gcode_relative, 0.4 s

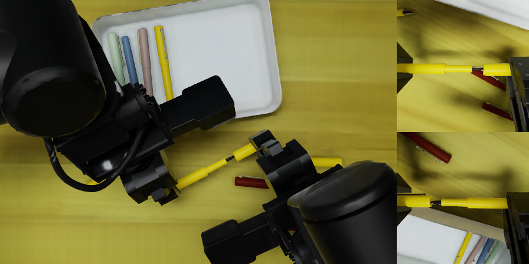R 291 -79 79, 41 23 -88, 78 43 47, 17. L 231 56 80, -42 -23 -88, -78 -40 48, 12. Camera 300 2 698, 2 2 -100, 0 -100 -2

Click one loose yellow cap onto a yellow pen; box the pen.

T1 G91 G1 X-4.1 Y8.4 Z-0.1 A0.0 B0.0 C0.0 S0.0
T2 G91 G1 X0.0 Y0.0 Z0.0 A0.0 B0.0 C0.0 S0.0
